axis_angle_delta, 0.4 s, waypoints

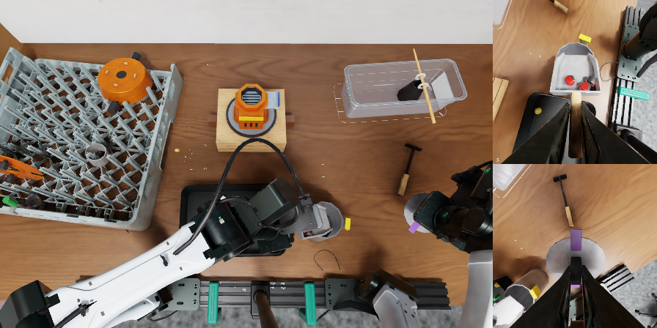R 169 -345 172, 29 -16 -95, -60 -80 -5, 14. L 150 -53 147, 10 -56 -82, -98 -20 2, 14. Camera 64 35 789, 33 1 -94, 1 -100 0

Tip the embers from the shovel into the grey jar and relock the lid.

right position: 0.0 0.0 0.0; rotation: 0.40 0.91 -0.02 0.1; gripper: 0.0
left position: 0.2 -0.8 0.2; rotation: 0.98 0.19 0.06 9.8; gripper: 0.0
